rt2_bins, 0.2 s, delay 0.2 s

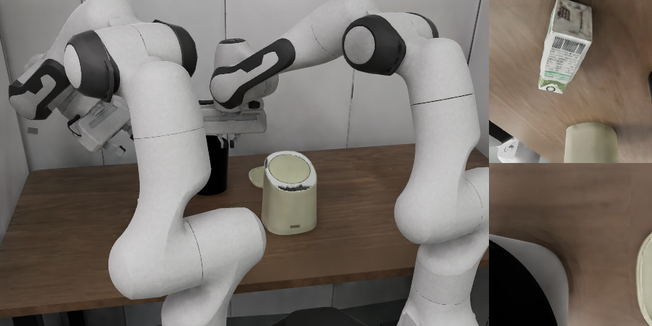R 595 30 121, 0 5 -100, -12 -99 -5, 11. L 516 301 198, -40 -68 -62, 88 -47 -5, 78. Camera -704 366 782, 84 -25 -47, -28 -96 0

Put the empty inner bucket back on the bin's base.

0 128 128 127 128 128 128 255 128 128 128 128 128 128 1
